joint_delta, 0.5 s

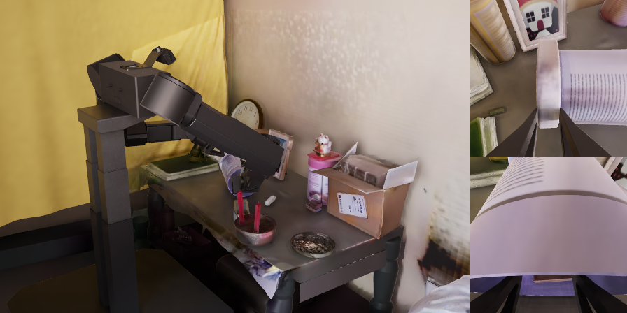R joints -55 9 107 -57 -66 4 -5, 480 103 44, 37 78 -51, 90 -43 0, 55. L joints 17 -38 -22 83 40 -13 -37, 506 286 125, 70 -32 -64, -42 -91 0, 24. Camera -668 -1435 870, 55 76 -34, 81 -59 0

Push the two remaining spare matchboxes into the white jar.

R484657470290461361574509 L500500500500500500500476
